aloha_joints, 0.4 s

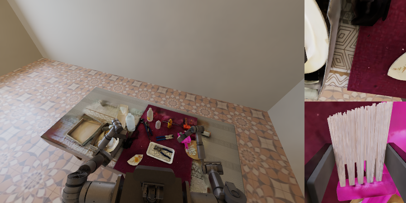R joints 143 -79 -104 -69 27 107 -28, 572 -272 79, 19 15 -97, 66 -75 1, 39. L joints -125 -84 124 -113 -33 135 -47, 451 329 171, 0 0 -100, -8 -100 0, 80. Camera -78 13 1263, 70 4 -71, 9 -100 3
[-2.174, -1.473, 2.162, -1.971, -0.578, 2.364, -0.818, 1.00, 2.500, -1.380, -1.808, -1.202, 0.471, 1.868, -0.496, 0.49]

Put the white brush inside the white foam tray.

[-2.172, -1.474, 2.164, -1.975, -0.579, 2.361, -0.815, 1.00, 2.416, -1.510, -1.886, -1.359, 0.477, 1.896, -0.468, 0.35]
